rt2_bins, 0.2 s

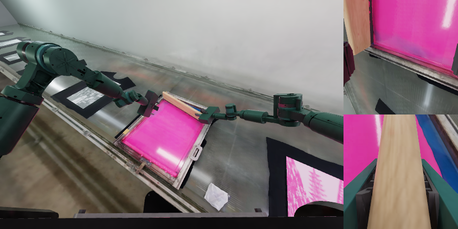R 710 -219 101, 62 54 -57, 72 -67 15, 23. L 640 116 241, 53 -19 -83, -71 43 -55, 80. Base. Camera 60 -3 833, 66 0 -75, 0 -100 0

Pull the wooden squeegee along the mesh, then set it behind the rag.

0 128 128 126 128 128 128 255 128 128 128 128 128 128 1 128 128 128
